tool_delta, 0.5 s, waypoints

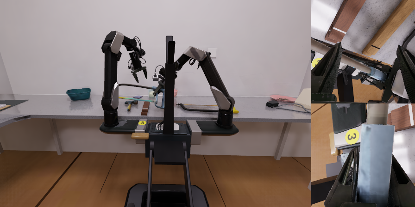R -3 241 956, -68 64 -36, 16 60 78, 25. L -101 154 1060, 28 95 15, 80 -32 52, 66. Camera 389, 0 31 95, 100 0 0

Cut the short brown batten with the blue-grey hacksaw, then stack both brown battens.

R551523517519505526475 L485486478484506473501
